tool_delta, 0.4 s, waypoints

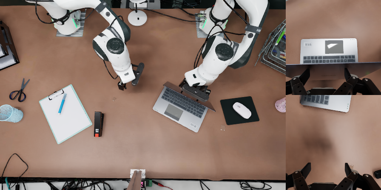R -87 913 385, 6 100 -2, -35 0 -94, 88. L 253 872 285, -12 98 -17, -87 -2 50, 89. Camera 1039, 0 95 31, 100 0 0

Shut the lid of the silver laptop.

R500499500500500500501 L565494601503499499500
